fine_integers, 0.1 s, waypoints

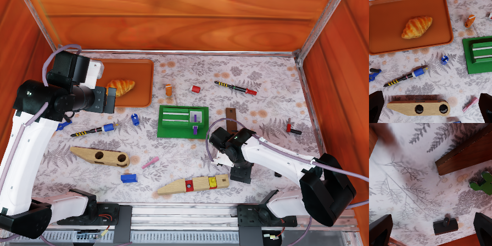R 163 -240 64, 11 -36 -93, 95 -24 21, 83. L 274 239 332, 58 -9 -81, -16 -99 -1, 90. Camera -146 5 957, 48 -2 -88, 0 -100 3
16258,-24022,6400,22137,16663,-1797,8266,27441,23926,33169,29399,-2350,9511,9014

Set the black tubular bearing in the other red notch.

15862,-25023,6600,24391,14633,-2622,8370,27409,24002,33124,29363,-2377,9649,9012
